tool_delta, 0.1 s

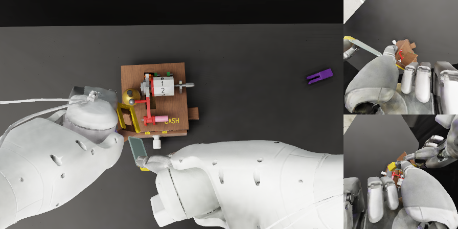R -48 759 79, -77 64 1, -64 -77 0, 19, tips -47 -78 193, -44 -105 193, -23 -75 100, -5 -78 94, 15 -85 83. L -131 796 165, -8 97 -22, -28 18 94, 60, tips -49 64 199, -48 136 199, -17 77 102, 2 78 96, 21 80 84. Camera 1026, 0 97 23, 100 0 0

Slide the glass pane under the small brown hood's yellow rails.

R500500500500500500481t500500500 L497498498501501501456t500500500i500500500m500500500l500500500
